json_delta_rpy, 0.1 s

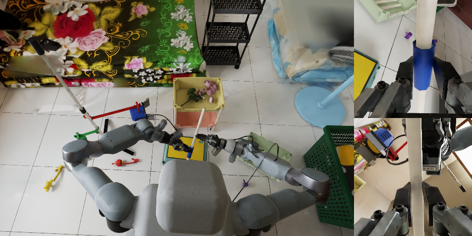R 422 -69 418, 25 97 4, -76 17 62, 14. L 362 -40 340, -19 -86 -47, -79 -14 59, 23. Camera -48 40 1535, 45 1 -89, 6 -100 2

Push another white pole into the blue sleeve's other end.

{"right": {"position": {"x": -0.4, "y": -0.9, "z": -1.2}, "rotation": {"roll": -0.1, "pitch": 0.1, "yaw": 0.0}, "grip": 0.00}, "left": {"position": {"x": 1.2, "y": -1.3, "z": 0.8}, "grip": 0.00}}
